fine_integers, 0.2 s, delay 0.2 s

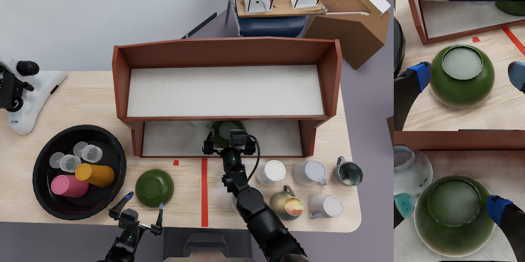R 370 -65 80, 87 -1 -49, -2 -100 -2, 91. L 153 201 88, 87 -26 -41, -29 -96 0, 92. Camera 150 -3 850, 28 5 -96, 0 -100 -6
36983,-6472,8003,-27090,449,-15758,9108,15330,20136,8827,24872,-3693,16074,9151

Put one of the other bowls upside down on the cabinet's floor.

32990,-6287,8019,-28656,1847,-13415,7220,15333,20133,8826,24874,-3715,16070,9192
